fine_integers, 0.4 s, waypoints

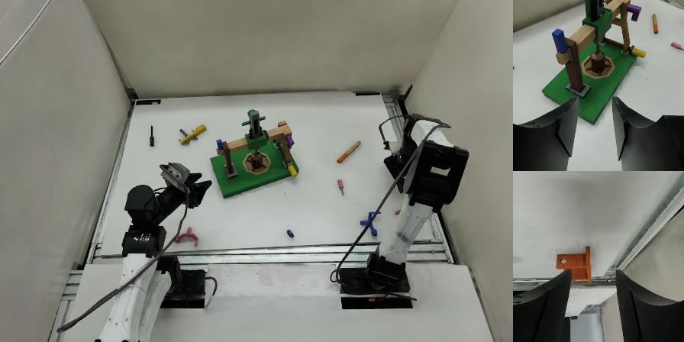R 292 -465 65, -15 -14 -98, 23 -97 10, 46. L 239 195 235, 78 -62 -8, -63 -78 1, 36. Camera -191 23 964, 53 2 -85, -1 -100 -3
29161,-46529,6485,29924,3295,-2531,4581,23928,19518,23452,19083,-6621,17637,3579

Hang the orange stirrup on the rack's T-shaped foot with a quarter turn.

26692,-46659,5721,30241,3145,-3902,4606,23941,19537,23443,19091,-6609,17646,3542
